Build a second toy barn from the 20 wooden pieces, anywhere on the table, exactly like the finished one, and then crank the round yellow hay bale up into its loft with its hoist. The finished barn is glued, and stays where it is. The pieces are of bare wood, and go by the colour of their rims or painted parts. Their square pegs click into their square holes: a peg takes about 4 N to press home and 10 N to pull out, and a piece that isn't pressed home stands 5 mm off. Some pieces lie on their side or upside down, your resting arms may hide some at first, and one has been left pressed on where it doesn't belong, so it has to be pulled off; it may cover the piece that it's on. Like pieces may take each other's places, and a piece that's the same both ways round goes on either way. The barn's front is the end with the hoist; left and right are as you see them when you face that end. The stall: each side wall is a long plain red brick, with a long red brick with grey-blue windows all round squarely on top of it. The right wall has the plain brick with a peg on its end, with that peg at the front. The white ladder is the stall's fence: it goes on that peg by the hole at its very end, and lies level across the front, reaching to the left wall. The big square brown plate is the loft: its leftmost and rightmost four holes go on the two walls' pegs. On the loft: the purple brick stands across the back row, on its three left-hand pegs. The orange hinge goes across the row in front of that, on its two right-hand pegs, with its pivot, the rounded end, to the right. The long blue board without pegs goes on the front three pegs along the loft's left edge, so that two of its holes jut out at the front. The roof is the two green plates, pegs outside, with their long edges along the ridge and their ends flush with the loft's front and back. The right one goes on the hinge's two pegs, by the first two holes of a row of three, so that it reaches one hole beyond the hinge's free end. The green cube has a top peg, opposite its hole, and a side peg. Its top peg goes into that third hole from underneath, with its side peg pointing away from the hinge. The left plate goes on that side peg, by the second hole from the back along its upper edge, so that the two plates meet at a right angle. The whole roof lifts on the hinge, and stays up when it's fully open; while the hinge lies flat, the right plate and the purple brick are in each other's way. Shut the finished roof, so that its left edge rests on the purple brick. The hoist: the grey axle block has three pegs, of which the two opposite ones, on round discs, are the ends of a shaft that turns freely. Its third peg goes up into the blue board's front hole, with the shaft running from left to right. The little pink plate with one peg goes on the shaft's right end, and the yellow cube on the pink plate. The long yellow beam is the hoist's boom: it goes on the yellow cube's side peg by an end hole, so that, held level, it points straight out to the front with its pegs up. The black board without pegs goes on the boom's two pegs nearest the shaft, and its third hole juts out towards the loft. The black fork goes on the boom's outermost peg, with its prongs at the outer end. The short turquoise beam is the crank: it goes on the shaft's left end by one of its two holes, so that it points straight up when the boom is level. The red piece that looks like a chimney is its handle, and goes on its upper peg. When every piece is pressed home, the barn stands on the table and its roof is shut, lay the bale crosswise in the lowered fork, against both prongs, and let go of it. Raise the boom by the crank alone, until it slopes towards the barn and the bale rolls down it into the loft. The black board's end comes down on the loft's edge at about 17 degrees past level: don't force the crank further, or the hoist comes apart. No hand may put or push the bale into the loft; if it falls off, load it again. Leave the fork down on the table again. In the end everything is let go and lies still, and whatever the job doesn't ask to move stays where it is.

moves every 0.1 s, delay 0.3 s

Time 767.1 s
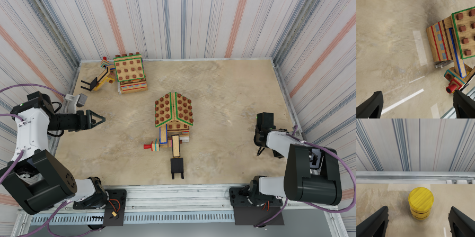C559 R623694330588548503503501400058 L427664346563567540577440479069

R508515501497498504500
R506513502498497504500
R504513502498497504500
R504514500497497504500
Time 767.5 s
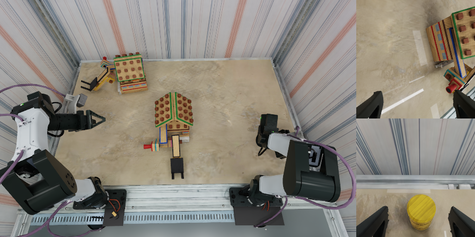C559 R626695330588547503502502400058 L427664346563567540577440479069

R504514499497498504500
R504513498497498504500
R502511500498498504500
R500510501499498504500
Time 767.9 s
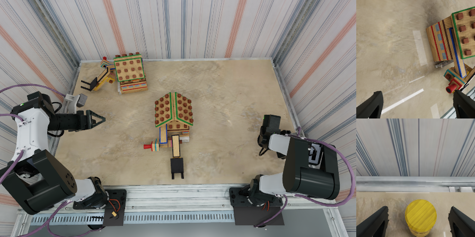C559 R628696330588547502502500400058 L427664346563567540577440479069

R499510502499497505500
R499510501498497505500
R499510501498497505500
R498508501499498504500
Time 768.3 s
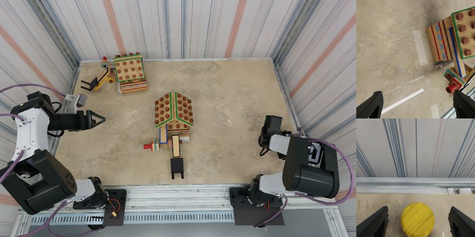C559 R629697329588547501501500400058 L427664346563567540577440479069

R498506501499499502460
R499503500500499501460
R500501500500500500461
R500501500500500500472
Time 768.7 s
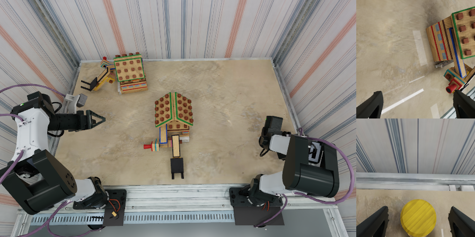C559 R628699330587550502503499400039 L427664346563567540577440479069

R500501499500500500472
R500501499500500501472
hold
hold
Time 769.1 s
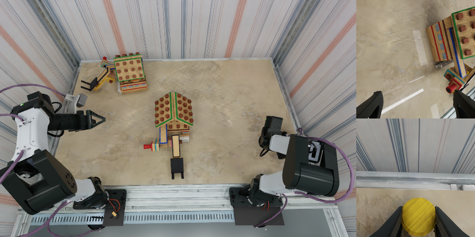C559 R628699330587550502503499400029 L427664346563567540577440479069

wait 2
R496491496497500501490
R493481492494500501490
R490473495496500502490
R490467501499500501490
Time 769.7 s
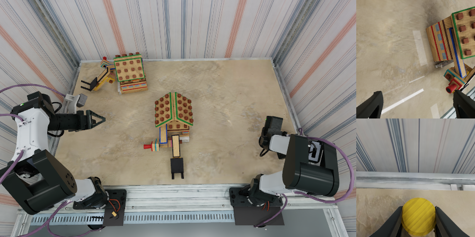C559 R628699330587550502503499400029 L427664346563567540577440479069

R489472507502499503490
R487479508501498506490
R483484508501497511490
R480485511501497515490
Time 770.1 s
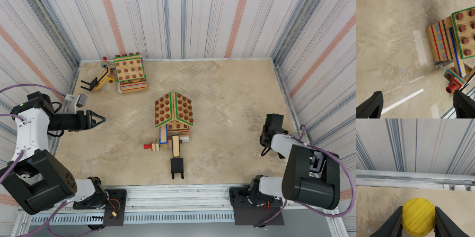C559 R626693329585553502505496400029 L427664346563567540577440479069

R474483512502496520490
R470483512503496523490
R465485510503496525490
R462488508502497526490
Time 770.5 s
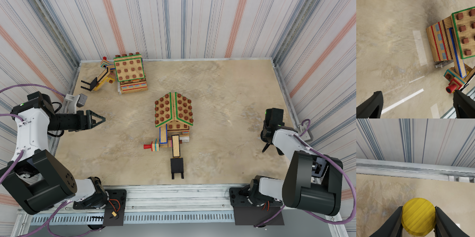C559 R621691333576565505510497401029 L427664346563567540577440479069

R459491506501497527490
R457493504501498528490
R456494503500498528490
R454495502499499528490
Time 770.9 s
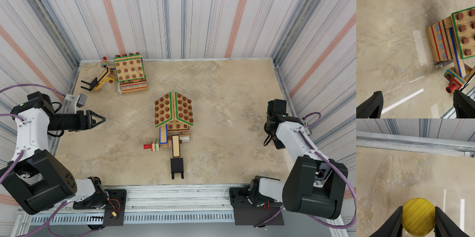C559 R611689337556582511514503401029 L427664346563567540577440479069

R453494501499500528490
R451495500497500528490
R451494499496501529490
R450492499495501529490
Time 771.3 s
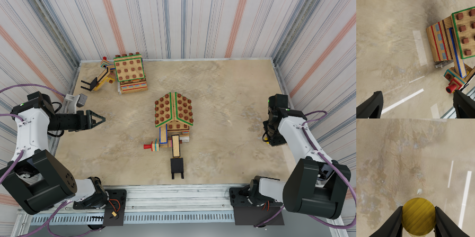C559 R599689338531594513516508402029 L427664346563567540577440479069

R450491499496502529490
R450491499495502529490
R450494499495503529490
R450496501495503529490
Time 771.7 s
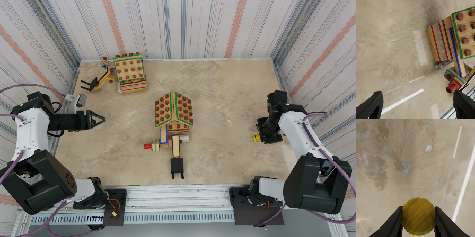C559 R587689339504599511513510401029 L427664346563567540577440479069

R450501501495503529490
R450506501494503529490
R453513500494504528490
R456518499494504526490
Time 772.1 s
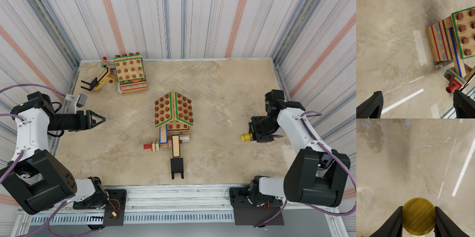C559 R574690340478597507509509401029 L427664346563567540577440479069

R467512500496503519490
R477511503498502513490
R484512504500502509490
R487515501499501506490
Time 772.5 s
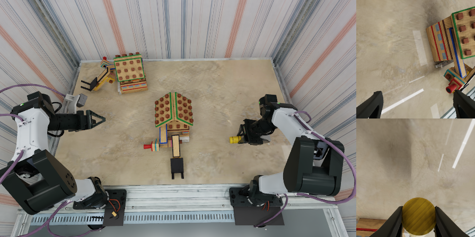C559 R564695338458591501505504400029 L427664346563567540577440479069

R489514500498501505490
R492510501499501503490
R493508501499501503490
R494508499498501502490
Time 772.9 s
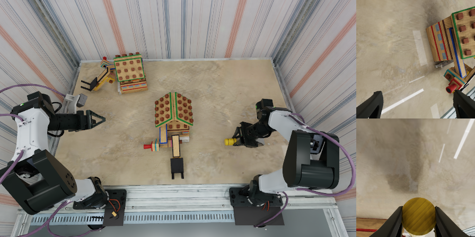C559 R561701338452587501504503400029 L427664346563567540577440479069

R494506498497501502490
R494506497497501502490
R494506496496501502490
R494506496496501502490
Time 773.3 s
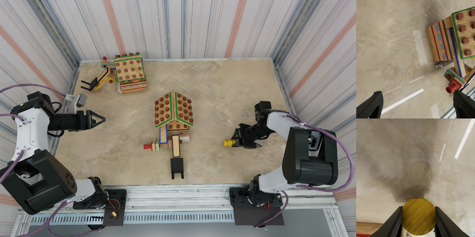C559 R561703338451587501504503400029 L427664346563567540577440479069

R494504497496501502490
R494502497497500502490
R495502497497500501490
R495502497
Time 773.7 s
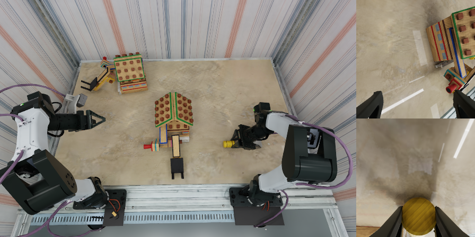C559 R560705338450587500504502400029 L427664346563567540577440479069

R495502497
R495502497
R496502497
R498502497
R499502497
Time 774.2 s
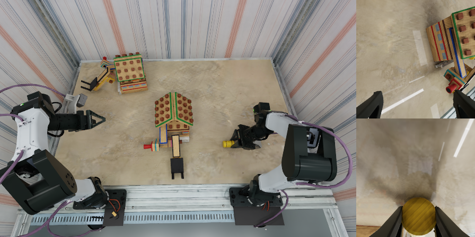C559 R560705338450586500504502400029 L427664346563567540577440479069

R499502497
R499501499499500500490
R500501501500500500490
R500501500500500500540
R500501500500500500540
R500500500500500500534
R500499501
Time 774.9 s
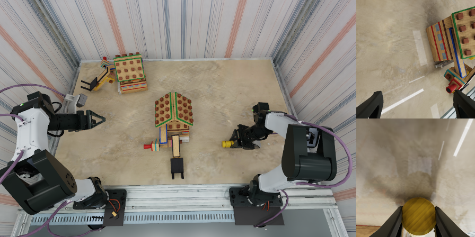C559 R559705338450586500504502400035 L427664346563567540577440479069

hold
hold
hold
R505489497499499500500
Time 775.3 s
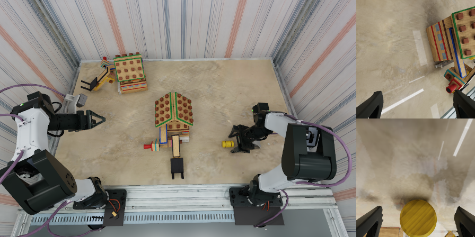C559 R559706338449586499504501400069 L427664346563567540577440479069

R511480494498498500500
R514475495499497499500
R516472499502496498500
R511477498504492497500
R507482496505488495500
R506487495505486494500
R505488496506485493500
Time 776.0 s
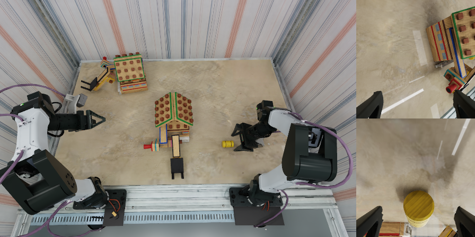C559 R562701338449586498505501400069 L427664346563567540577440479069

R504488498508482492500
R502488499509478490500
R502489499510476490500
R503489499510474489500
